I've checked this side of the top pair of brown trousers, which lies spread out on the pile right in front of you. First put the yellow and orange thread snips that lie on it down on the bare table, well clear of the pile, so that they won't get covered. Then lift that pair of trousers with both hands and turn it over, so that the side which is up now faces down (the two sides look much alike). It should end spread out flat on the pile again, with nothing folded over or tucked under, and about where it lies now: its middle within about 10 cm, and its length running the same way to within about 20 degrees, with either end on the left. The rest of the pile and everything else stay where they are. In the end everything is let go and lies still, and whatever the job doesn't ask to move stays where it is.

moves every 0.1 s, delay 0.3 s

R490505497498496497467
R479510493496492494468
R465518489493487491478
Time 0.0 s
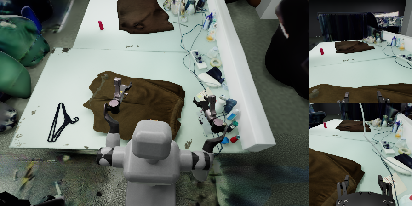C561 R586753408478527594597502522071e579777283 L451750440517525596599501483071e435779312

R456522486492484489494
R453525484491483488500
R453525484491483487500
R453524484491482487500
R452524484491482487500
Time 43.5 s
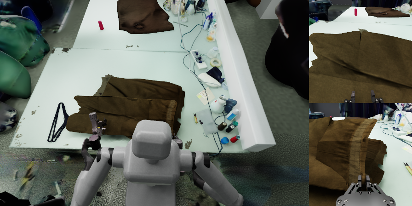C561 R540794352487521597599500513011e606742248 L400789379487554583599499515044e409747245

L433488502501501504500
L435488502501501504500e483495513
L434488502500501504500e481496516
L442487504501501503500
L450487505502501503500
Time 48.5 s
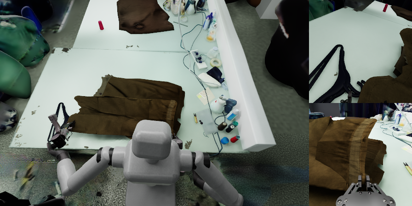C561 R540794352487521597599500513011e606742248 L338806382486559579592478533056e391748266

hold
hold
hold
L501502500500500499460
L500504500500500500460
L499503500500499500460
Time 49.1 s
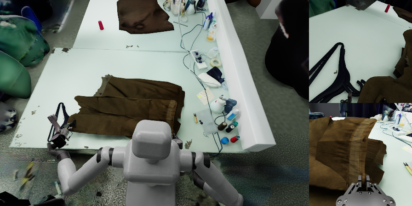C561 R540794352487521597599500513011e606742248 L338807382486560579591475534056e392749266

L500501500500500500474
L500500500500500500487
hold
hold
hold
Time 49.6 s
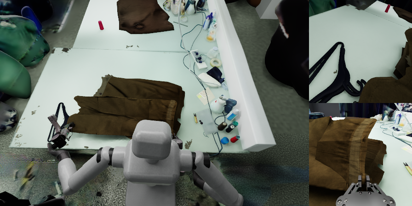C561 R540794352487521597599500513011e606742248 L338808382487559579590474534000e392749267

hold
hold
hold
hold
hold
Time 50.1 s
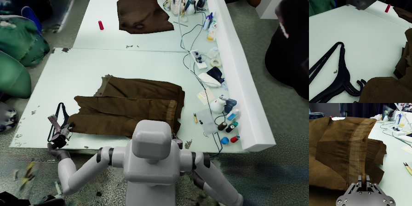C561 R540794352487521597599500513011e606742248 L338808382486559579590475535000e392749267

hold
L500489500
L501478500
L510473501
L520475501
L526490501501500500540
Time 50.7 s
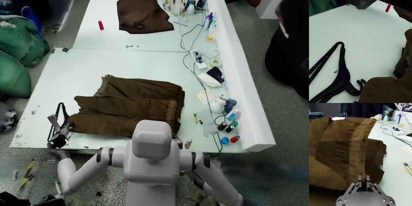C561 R540794352487521597599500513011e606742248 L338805382486560579590474535000e392749266

L526502501501500500540
L517513500500501499536
L508516501500501500516
L501514500500500500505
L501511500
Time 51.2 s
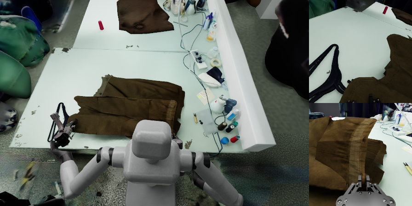C561 R540794352487521597599500513011e606742248 L347800382486560579590475535033e395750262

L500507500
L500504500
hold
Le503504501
Le503504501
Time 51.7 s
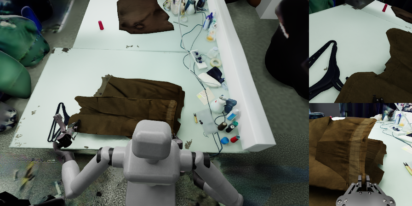C561 R540794352487521597599500513011e606742248 L349805382487560579590475535044e396751262

hold
hold
hold
L500500500500500500460
L500500500500500500460
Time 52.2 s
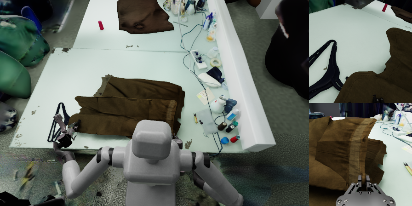C561 R540794352487521597599500513011e606742248 L349806382487560579590474534044e397752262

L500501500500500500468
L501500501500500500484
L501500500500500500484
L501500500500500500484
hold
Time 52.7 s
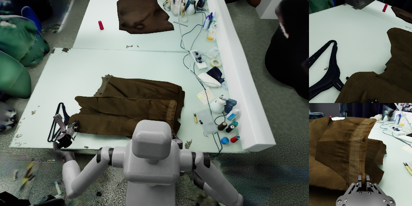C561 R540794352487521597599500513011e606742248 L348806382486560579590475535017e397752262

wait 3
R500499501 L501494502503500502490
R500498502501500500490 L502488503506501503490
R501497505503500499490 L503478505510501505490
R501495507504500499490 L503470508513501507490
R502494509505501500490 L505460511517502509490
R502492510506500500490 L506453512520502511490
R503491512507500500490 L504451510521501512495
R504491513507501500490 L504452510521501511500
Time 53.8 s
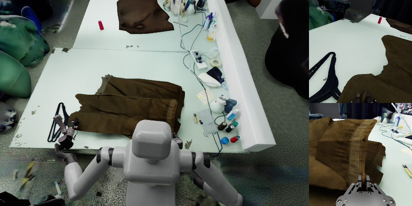C561 R541793354488518598599499513011e606744249 L349796385482545588593478530011e401754260

R504490514507501500490 L504452512522501512500e516518508
R500500500500500500490 L500500500500500500500
R500500500500500500490 L500500500500500500500
L500490501504500504500
L500491502504500502500
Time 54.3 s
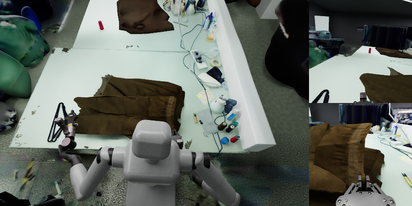C561 R542790358488509599599498512010e605746250 L352775390480511597597487521000e407759259

hold
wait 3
L505501487500500495500
L512502475499501489500
L521504458499501482540
L527504448499501477540
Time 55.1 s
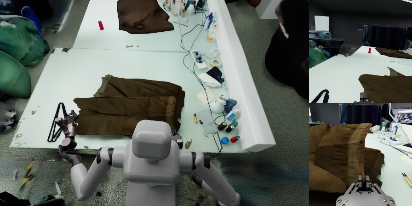C561 R542790358488509599599498513010e605746250 L353773389481509598597485520000e410759256

L529506443498501475540
L528505443498501476540
L528505443498501476530e541478468
L529506443498501475518e539474471
L533511448498501474505
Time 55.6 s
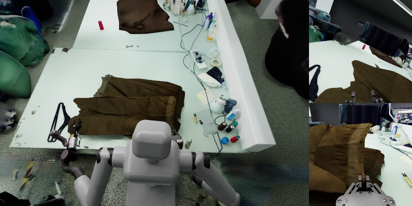C561 R542790358488509599599498513010e605746250 L366775368488515598586452518046e423754243

L538517453497501473500
L545525465498501472500
L549531475498501472500e514474487
L551536488498502473500e503481491
L552541493497502475500
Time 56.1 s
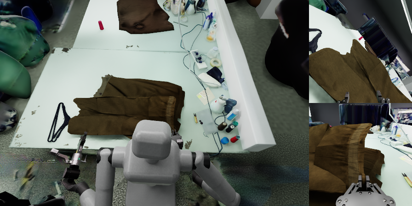C561 R542790358488509599599498513010e605746250 L383780344500520598555418517070e440742231

L546535499499502479500
L539530500500501481500e492499500
L529521501500501486500e484495499
L523519499498502490500
L514512499499501494500
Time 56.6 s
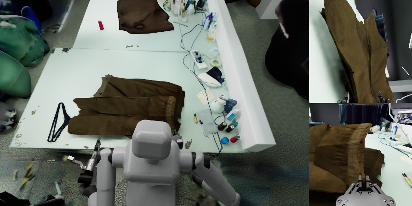C561 R542790358488509599599498513010e605746250 L408797340511517598513402516070e444738228

L509508500499500496500e486494499
L505503500e486493498
L504503497
L501501498
hold
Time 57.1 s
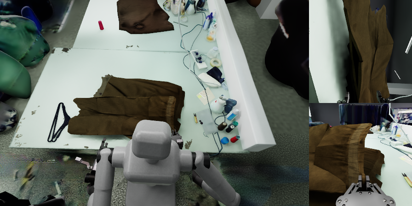C561 R542790358488509599599498513010e605746250 L414802340513517598503401517070e439737228

hold
L505501508
L510502516
L516500528502500499500
L519500534e487514508
L521500537e483515510
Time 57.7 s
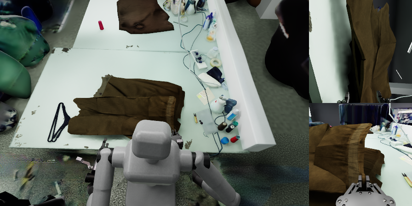C561 R542790358488509599599498513010e605746250 L417804343514519597503402519070e437738229

L523501535502502500500
L520496529504501499500
L518491524505500499500
L516488517506500499500e492507506
L515486513507500499500e489504504
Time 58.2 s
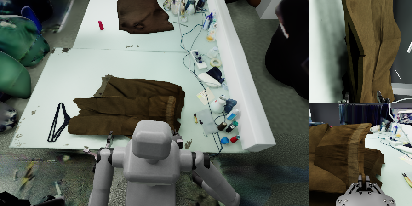C561 R542790358488509599599498513010e605746250 L425805357514517598502401516070e434744232

L513488509505501499500
L510489508504501499500
L506491506503501500500
L504493504e491500502
L504495503502500500460e491500502
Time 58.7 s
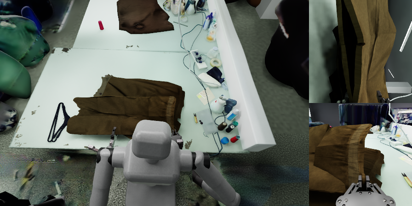C561 R542790358488509599599498512010e605746250 L431800363514509599501400509070e432747235

L504496502502501499460
L503497501501501499460
L503497502501501499460
L503497502501501500468
L503497501501501500470
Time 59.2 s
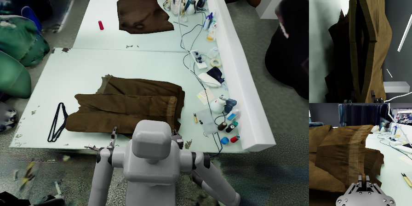C561 R542790359488509599599498512010e605746250 L432799364513507599502400507037e430747235

L502498501501500500471
L502498501500500499471
L502499501
hold
hold
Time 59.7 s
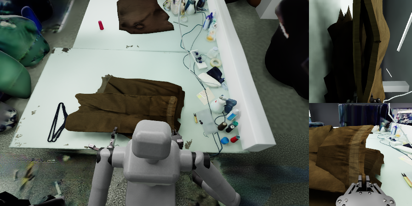C561 R542790359488509599599498512010e605746250 L432799365514506599502400506029e430748235

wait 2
R500506500497500500491
R500511500495499500491
R500518499492499500491
R500523498489499500490
R499521497491498500525 Le493498501
